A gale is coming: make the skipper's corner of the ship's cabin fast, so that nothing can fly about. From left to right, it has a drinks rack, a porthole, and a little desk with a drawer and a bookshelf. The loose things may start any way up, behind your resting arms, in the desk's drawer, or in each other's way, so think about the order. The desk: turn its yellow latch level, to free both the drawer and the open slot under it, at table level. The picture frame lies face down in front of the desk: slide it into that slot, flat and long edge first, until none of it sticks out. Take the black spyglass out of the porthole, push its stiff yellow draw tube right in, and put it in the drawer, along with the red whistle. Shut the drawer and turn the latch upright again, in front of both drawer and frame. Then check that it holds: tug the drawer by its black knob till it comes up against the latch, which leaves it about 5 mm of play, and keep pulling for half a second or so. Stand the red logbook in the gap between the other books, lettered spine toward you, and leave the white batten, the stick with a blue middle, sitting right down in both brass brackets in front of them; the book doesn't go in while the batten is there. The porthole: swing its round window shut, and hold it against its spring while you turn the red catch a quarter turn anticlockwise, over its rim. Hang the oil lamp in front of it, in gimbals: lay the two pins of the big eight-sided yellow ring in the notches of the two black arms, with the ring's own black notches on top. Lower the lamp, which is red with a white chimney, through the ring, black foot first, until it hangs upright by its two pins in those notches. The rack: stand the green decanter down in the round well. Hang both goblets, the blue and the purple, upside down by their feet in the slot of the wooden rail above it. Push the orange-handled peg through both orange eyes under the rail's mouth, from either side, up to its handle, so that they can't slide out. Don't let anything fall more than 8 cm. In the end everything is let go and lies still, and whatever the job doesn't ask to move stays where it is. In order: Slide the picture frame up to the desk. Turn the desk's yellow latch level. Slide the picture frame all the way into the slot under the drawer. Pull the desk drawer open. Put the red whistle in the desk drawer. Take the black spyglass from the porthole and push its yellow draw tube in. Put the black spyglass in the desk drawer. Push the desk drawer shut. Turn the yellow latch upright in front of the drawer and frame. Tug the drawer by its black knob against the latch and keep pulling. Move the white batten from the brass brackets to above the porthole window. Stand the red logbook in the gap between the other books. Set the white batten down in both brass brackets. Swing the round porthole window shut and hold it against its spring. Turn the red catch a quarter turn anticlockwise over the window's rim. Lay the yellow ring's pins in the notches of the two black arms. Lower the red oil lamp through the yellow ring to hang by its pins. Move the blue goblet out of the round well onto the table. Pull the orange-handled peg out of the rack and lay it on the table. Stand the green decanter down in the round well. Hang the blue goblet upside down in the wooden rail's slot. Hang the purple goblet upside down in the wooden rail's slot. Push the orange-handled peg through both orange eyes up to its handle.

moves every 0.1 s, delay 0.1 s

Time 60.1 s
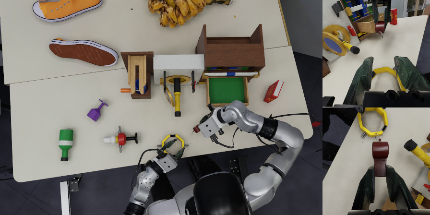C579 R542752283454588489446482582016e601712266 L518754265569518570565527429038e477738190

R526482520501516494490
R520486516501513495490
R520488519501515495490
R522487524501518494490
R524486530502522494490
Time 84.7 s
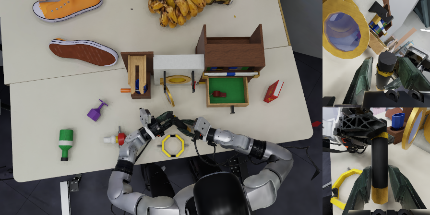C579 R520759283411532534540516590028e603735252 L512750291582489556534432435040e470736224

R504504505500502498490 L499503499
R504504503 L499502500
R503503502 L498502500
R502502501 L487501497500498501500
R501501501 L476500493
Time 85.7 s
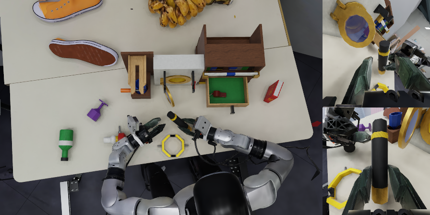C579 R521760284413533535542515590028e603734252 L500752285581495559541434437040e465731218

R525485502493493492490 L480482496506489515500
R521484500493493494490 L484486498505492510500
R518479499493494495490 L480488497505492509500
R522477501493496492490 L473491494504491509500
R530474506494497488490 L467493490504489511500
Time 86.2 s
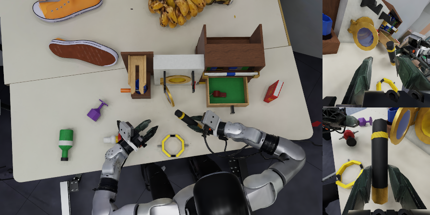C579 R531755286415546527538517591028e608724254 L492747281572508569561447441040e461722210

R517482501495497494490 L479491496505493507500
R518485505495499493490 L479488501505493506500
R523484511496501491490 L475487504504491506500
R533480519496504486490 L469489503503488508500
R522487513497504491490 L479490504503492505500e500494493
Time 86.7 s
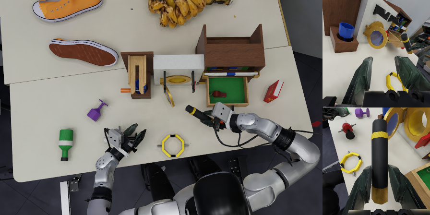C579 R541746289423560521537516592028e611710255 L481745278562515577574457448040e460715204

R522491516497505492490 L489492504503496502500e501501496
R526492521497506490490 L495495503502498501500
R534488530498508487490 L496499502
R526494521498506490490 L496499501
R527499522498507491490 L497499501
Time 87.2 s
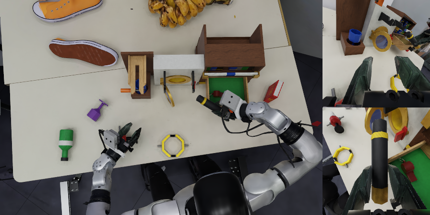C579 R551741296434572523544512589028e610704257 L478742279558514580578460451040e460714203

R527499525498507490490 L498499501
R529497531500508489490
R527499526499508490490
R524503521499508492490
R519504518500506494490
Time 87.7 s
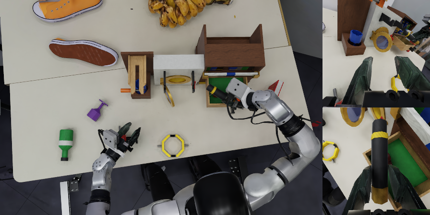C579 R560741305446580525551508586028e607703260 L477742279557514581578461451040e460713203

R516503516500505496490
R513501515501504497490
R510500514501504497490
R509499512502504497490
R509499511501504498490
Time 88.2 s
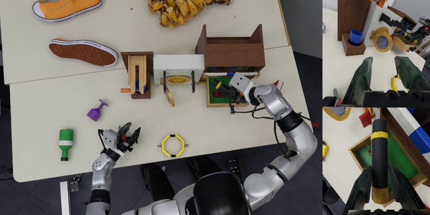C579 R565743310452584526555506583028e605703262 L477742279557514581578461452040e460713203

R510499510501504498490
R509499511501503498490
R506498509502502498490
R504497507
R503496505
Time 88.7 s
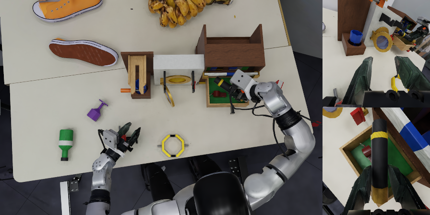C579 R567744313455585527557504582028e604703263 L477742279557514581578461452040e460713203

R503495505
R502495504
R502497503
R502498502
R501498501
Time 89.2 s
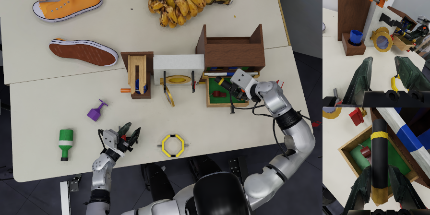C579 R567744313455585528558503582028e604703263 L477742279557514581578461452040e460713203

hold
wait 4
R500508500
R500515500499500501490
R499514499
R498513500
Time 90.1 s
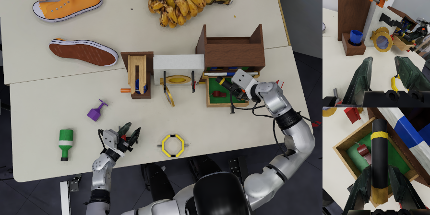C579 R568746314456585529559503581028e605704263 L477742279557514581578461452040e460713203

R499513500
R499514499
R499512499
R498510500
R498509500
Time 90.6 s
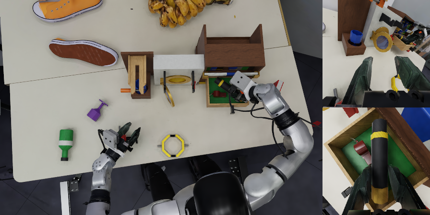C579 R568751314456585529559503581028e605706263 L477742279557514581578461452040e460713203

R499510499
R500511499
R499508499
R498505499
R499504499
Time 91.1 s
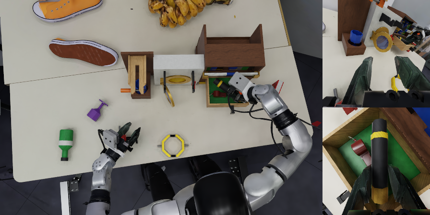C579 R568753314455585529558503581028e605707263 L477742279557514581578461452040e460713203

R500504498499500500514
R500503498499500500509
R500503498499500500506
R500503498
R500503498
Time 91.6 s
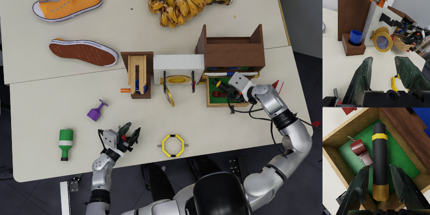C579 R568754314455585529558503581036e605707263 L477742279557514581578461452040e460713203

R500502499
hold
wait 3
R505490496
R511479493
R514471489
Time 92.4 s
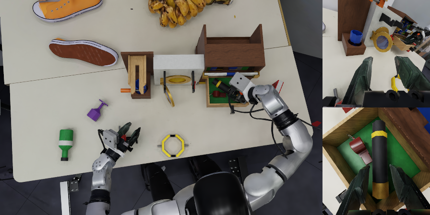C579 R569753313456585529559503580036e606707262 L477742279557514581578461452040e460713203

R512468489
R499475483500501508478
R486482478501502515478
R475489476502504521487
R470490480503505523500
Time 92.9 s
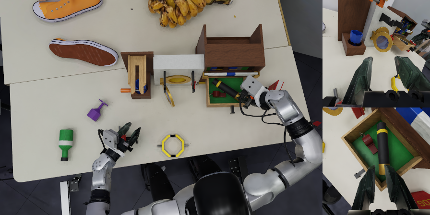C579 R572744306450581530562509578016e611701255 L477742279557514581578461452040e460713203

R469491484503507523500
R472491486503509523500
R476493488503511522500
R478494489502512521500
R480495491502514520500
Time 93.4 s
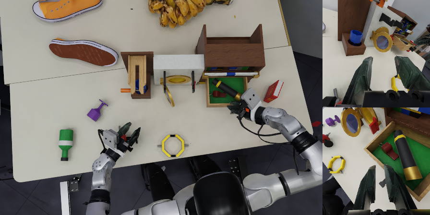C579 R563743298433562540567527570015e615698245 L477742279557514581578461452040e460713203

R484499491500515519500
R488501492499516518500
R490503493499517516500
R493504494498518515500
R494505494498518514500
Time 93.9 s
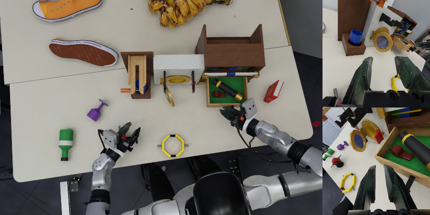C579 R557744295430544557572545553015e616698243 L477742279557514581578461452040e460713203

R496507494498519513500
R496508493499519512500
R496507493500519510500
R497507494500520509500
R497508495500520508500e496550489
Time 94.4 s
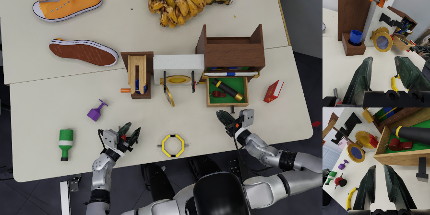C579 R555747293443533575574561529015e617711242 L477742279557514581578461452040e460713203

R498509495501520507500e491552486
R499508498503520505500
R500508501504520504500
R499510505502516502500
R500508512502511500500
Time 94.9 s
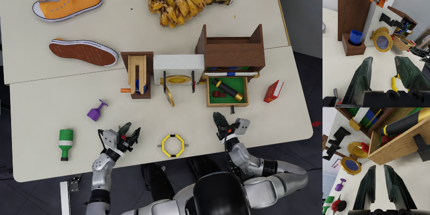C579 R553752293467527590571570505015e611733238 L477742279557514581578461452040e460713203

R500504519502505499500
R500502522
R499501528
R498501534
R498501525
